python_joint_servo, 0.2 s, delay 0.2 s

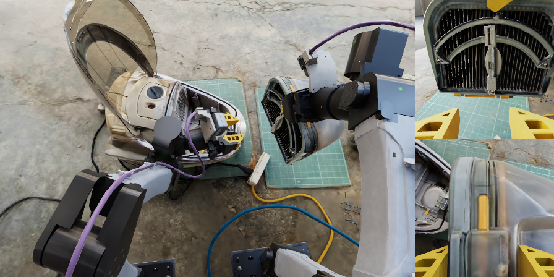R joints -19 84 86 -63 -15 -25, 343 -256 370, 52 9 -85, 16 -99 -1, 48. L joints -25 109 42 64 55 0, 331 -121 286, 18 -98 -3, -98 -18 4, 37. Camera 104 -21 823, 36 -4 -93, -11 -99 0
right.servo_j([-0.339, 1.471, 1.501, -1.100, -0.259, -0.429])
right.gripper.move(0.048)
left.servo_j([-0.436, 1.895, 0.735, 1.110, 0.956, 0.006])
left.gripper.move(0.037)

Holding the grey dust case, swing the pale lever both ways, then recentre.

right.servo_j([-0.338, 1.475, 1.494, -1.093, -0.258, -0.426])
right.gripper.move(0.004)
left.servo_j([-0.443, 1.908, 0.751, 1.142, 0.967, -0.008])
left.gripper.move(0.036)
